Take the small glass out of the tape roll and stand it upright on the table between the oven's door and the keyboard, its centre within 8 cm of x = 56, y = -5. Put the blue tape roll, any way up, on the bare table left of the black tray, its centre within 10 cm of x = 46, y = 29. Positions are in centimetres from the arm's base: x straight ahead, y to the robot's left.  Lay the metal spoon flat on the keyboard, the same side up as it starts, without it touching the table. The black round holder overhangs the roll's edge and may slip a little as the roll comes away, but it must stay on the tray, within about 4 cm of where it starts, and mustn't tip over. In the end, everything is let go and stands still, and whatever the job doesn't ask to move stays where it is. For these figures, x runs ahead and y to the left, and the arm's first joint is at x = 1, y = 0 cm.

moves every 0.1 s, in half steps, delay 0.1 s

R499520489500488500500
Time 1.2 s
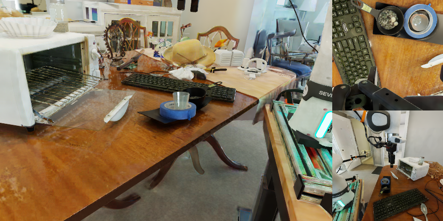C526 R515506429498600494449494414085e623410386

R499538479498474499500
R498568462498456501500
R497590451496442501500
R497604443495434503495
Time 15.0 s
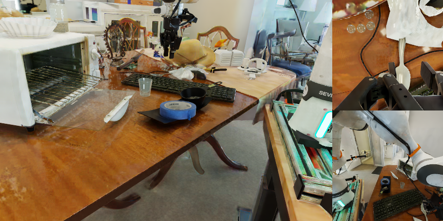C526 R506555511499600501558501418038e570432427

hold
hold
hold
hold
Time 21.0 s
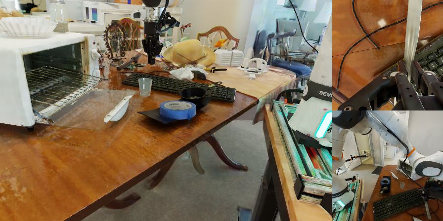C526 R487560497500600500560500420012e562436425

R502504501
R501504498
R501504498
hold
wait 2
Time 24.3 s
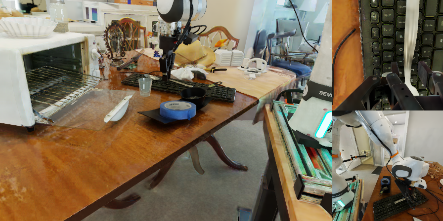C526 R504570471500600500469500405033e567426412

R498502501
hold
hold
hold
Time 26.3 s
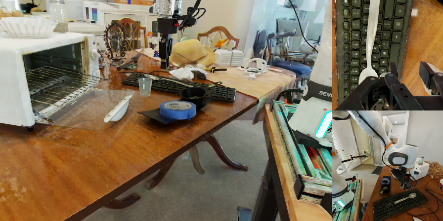C526 R502554452500600496481496402035e580416403

R556486310495472495505
R554484318497472495500
R553482322497472497500
R552482325499472498500
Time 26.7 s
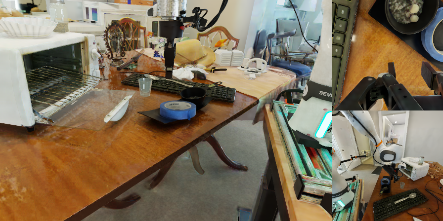C526 R506554424503600491497491400040e588413397

R551482329497474497500
R546484355498480499500
R540486382496484499500
R533486430498492499500
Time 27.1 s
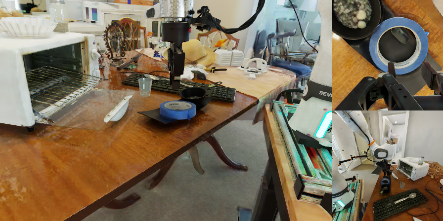C526 R509553401506599490511490401040e593411392

R527488468
R523490492
R521490498
R521490498
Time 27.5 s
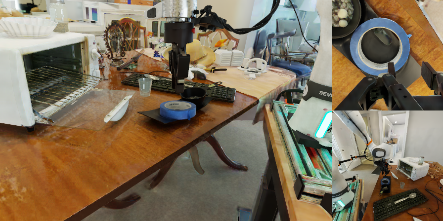C526 R510553393507599489516488402040e595410391

R519490499
R515492500
R508494500
R504498501
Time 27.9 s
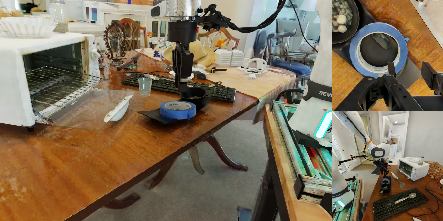C526 R513552392506599489514488402040e598410391

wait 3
R498502501
R498502501
R498502501
R498502501
R498502501
R498502501
R498530499
R499556496
R500582494
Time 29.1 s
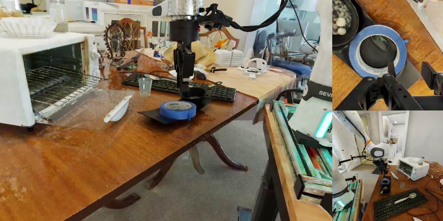C526 R514552392507599489514488402040e598410391

R499600489
R499590487
R498574485
R495556486
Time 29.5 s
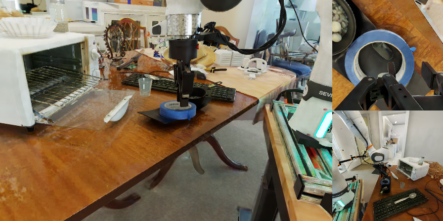C526 R515563392508599491513490401040e588412391

R493544488
R490528491
R489516493
R489508493
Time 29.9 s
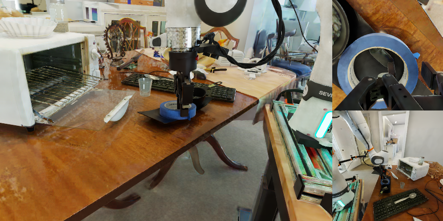C526 R515569391509599491513489401040e582414391

R489504493
R488504492
R489504493
R491504494
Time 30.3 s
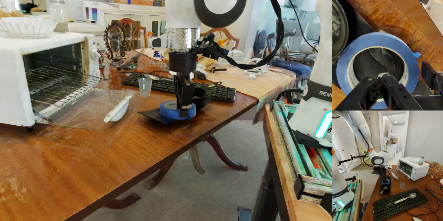C526 R515570391508599490513489401040e582414391

R495504496
R498504499
hold
hold
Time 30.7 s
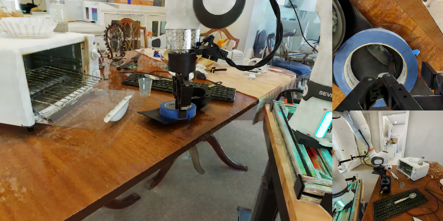C526 R514570390507599489514489402040e581414391

hold
hold
hold
R500498500501500498461
R500498500501500498461
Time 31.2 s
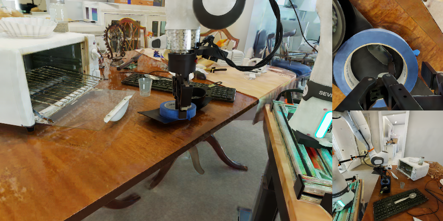C526 R514570390507599489514489402038e581414391

R500498500501500498464
R502498501501500498474
R502500501501500498480
R502500501501500498481
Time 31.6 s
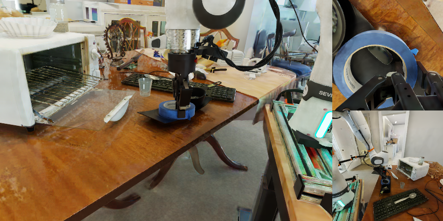C526 R514570390506599489514489402020e581414391

R502500501501500498481
hold
hold
hold
hold
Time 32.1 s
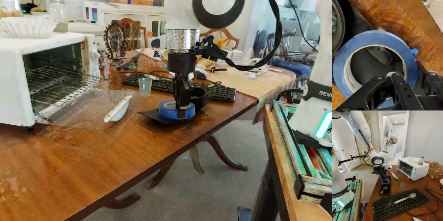C526 R514570390507599489514488402020e581414391

R502490494
R502480486
R502470478
R501462473
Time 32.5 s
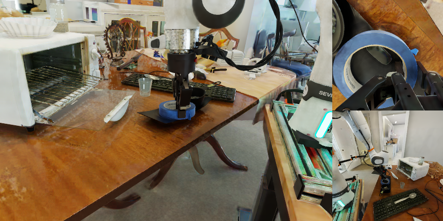C526 R514570390508599490514489402020e581414390

R498440470506502508490
R494422469513502512490
R494416469517502515490
R498414470517502515490
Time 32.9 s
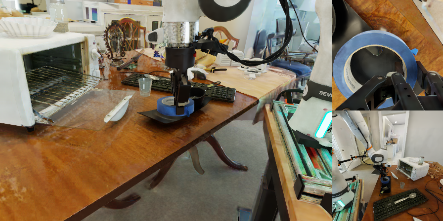C526 R512565386506600494514493401020e585413389

R508436479511502511490
R515458490506502508490
R517478498
R516488502
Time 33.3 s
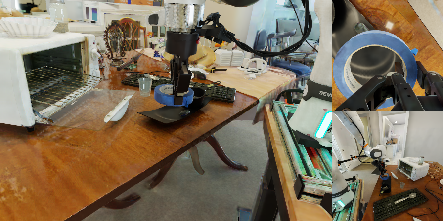C526 R510556383502600500514499401020e593411388

R514492502
R512490501
R510490501
R506490502
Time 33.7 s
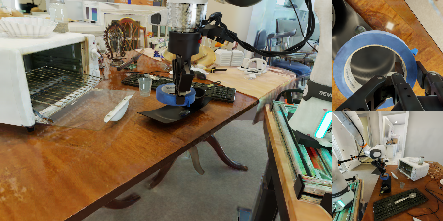C526 R511556383502600500514500401020e595410388

R504494501
hold
hold
R496502501
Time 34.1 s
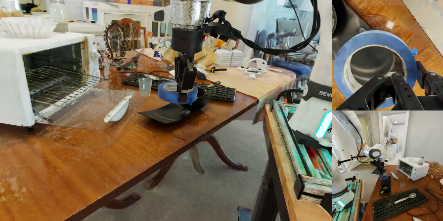C526 R513555383501600500514500401020e598410389

R496504501
R494502500
R494502498
R494502498
R494504498
R496504499
R496504499
R498504499
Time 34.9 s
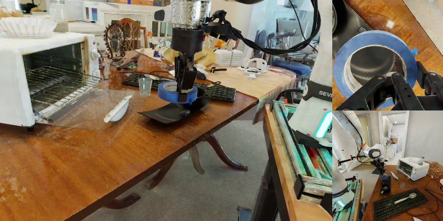C526 R512555383500600500514500401020e597410388

R498504499
R480504476
R463506453
R437506419
R419510395
R408512380
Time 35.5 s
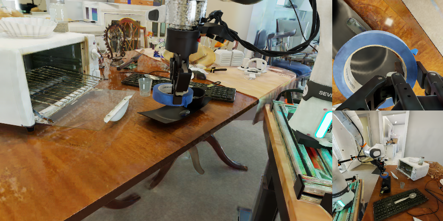C526 R507555376499600500514500401020e593411387

R406516375
R407520377502500494490
R408522382502500492490
R424544407502500492490
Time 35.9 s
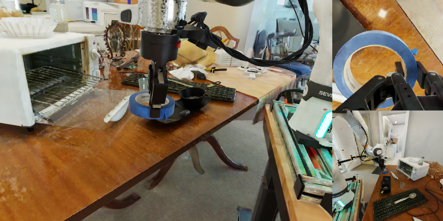C526 R494556358498600499514500401020e581415383

R441564428502500492490
R463584459502502492490
R477592477502502494490
R484578489
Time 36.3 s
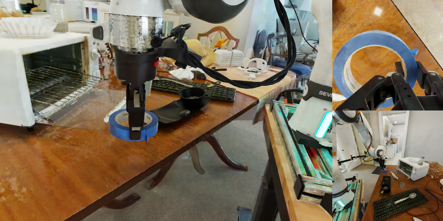C526 R487564347500600500514500401020e569421380

R489558495
R490540499
R492528500
R492516500
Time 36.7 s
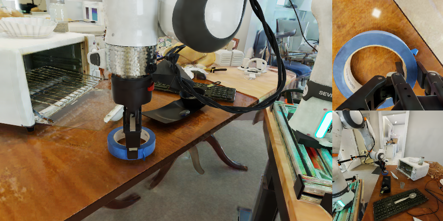C526 R486574346501600499514499401020e562426379

R494508500
R496502501
R496502501
R496502501504498501521
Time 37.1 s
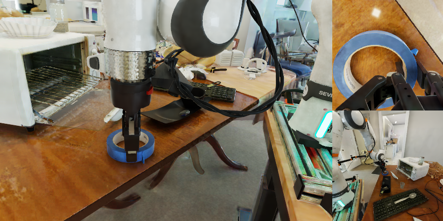C526 R485575346501600499513499401020e561427378

R498502499504498501521
R498500499502500501521
R500500500500500500513
hold
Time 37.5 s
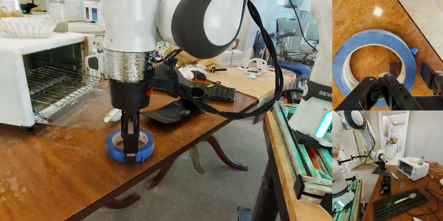C526 R485575346500600500514500401039e561427377

R501502502
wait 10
R502468501
R501436498
R502392499
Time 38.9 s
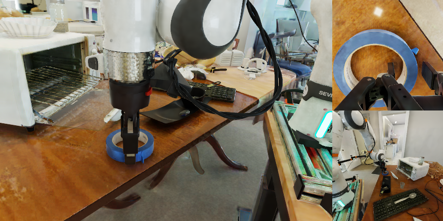C526 R485575347500600500514500401041e560427377

R506356502
R512354503
R517366505
R522412504
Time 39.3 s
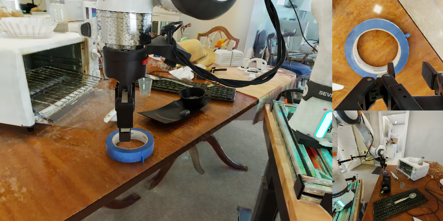C526 R482559346499600500514500401041e569421379

R522452504
R522482504
R522496504
R522496504
